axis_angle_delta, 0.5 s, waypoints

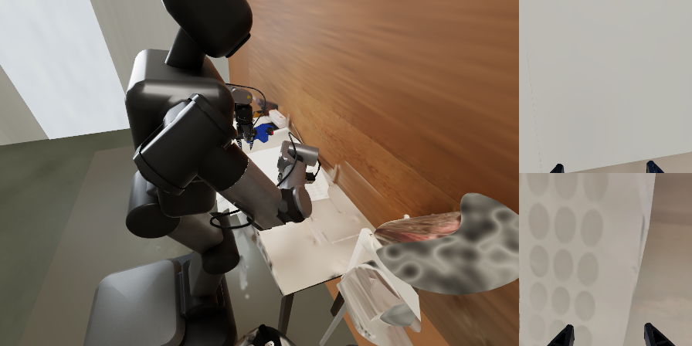R 309 63 50, 0 26 -96, 0 -96 -26, 39. L 257 462 60, -1 -17 -99, -100 5 0, 44. Camera 0 -574 752, 24 74 -63, 95 -31 0

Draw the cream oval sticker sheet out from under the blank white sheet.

right position: 0.1 -0.1 -0.3; rotation: -0.66 -0.75 0.04 0.1; gripper: 3.9
left position: -0.1 -0.2 -4.2; rotation: -0.31 0.51 0.80 0.2; gripper: 4.4
